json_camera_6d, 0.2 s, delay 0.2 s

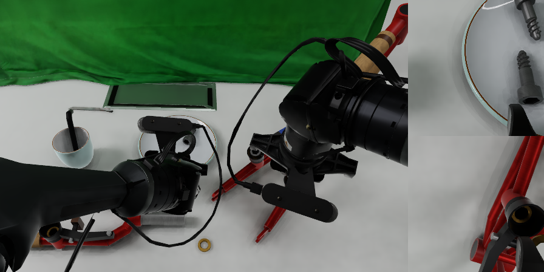R 150 58 481, 18 42 89, -91 -27 31, 23. L -79 53 601, -19 -4 98, 98 7 19, 32. Camera 536, 3 -67 -75
{"right": {"position": [0.150, 0.058, 0.481], "rotation": [-0.365, 0.867, -0.338, -0.914, -0.265, 0.307], "gripper": 0.023}, "left": {"position": [-0.079, 0.053, 0.601], "rotation": [0.080, -0.996, -0.027, 0.979, 0.074, 0.191], "gripper": 0.032}}

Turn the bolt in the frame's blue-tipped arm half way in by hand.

{"right": {"position": [0.153, 0.075, 0.509], "rotation": [-0.369, 0.854, -0.368, -0.901, -0.231, 0.368], "gripper": 0.018}, "left": {"position": [-0.079, 0.053, 0.601], "rotation": [0.080, -0.996, -0.027, 0.979, 0.074, 0.191], "gripper": 0.032}}
